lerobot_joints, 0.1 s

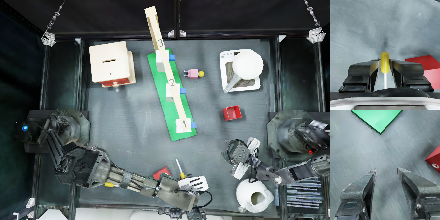R joints 38 -10 60 -67 45 121, -51 -190 65, 36 59 -73, 86 -51 1, 35. L joints -20 42 -30 0 76 48, -177 -32 46, 0 1 -100, -34 94 1, 14. Camera 3 2 851, 11 5 -99, 1 -100 -5
{"right_j1.pos": 38.3, "right_j2.pos": -10.5, "right_j3.pos": 60.2, "right_j4.pos": -66.5, "right_j5.pos": 45.1, "right_j6.pos": 121.5, "right_grip.pos": 54, "left_j1.pos": -20.1, "left_j2.pos": 41.8, "left_j3.pos": -29.5, "left_j4.pos": 0.3, "left_j5.pos": 76.4, "left_j6.pos": 48.3, "left_grip.pos": 22}

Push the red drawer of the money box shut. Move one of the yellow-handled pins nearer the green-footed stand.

{"right_j1.pos": 38.3, "right_j2.pos": -10.5, "right_j3.pos": 60.2, "right_j4.pos": -66.5, "right_j5.pos": 45.1, "right_j6.pos": 121.5, "right_grip.pos": 55, "left_j1.pos": -17.4, "left_j2.pos": 44.1, "left_j3.pos": -32.8, "left_j4.pos": 0.1, "left_j5.pos": 78.0, "left_j6.pos": 40.1, "left_grip.pos": 0}
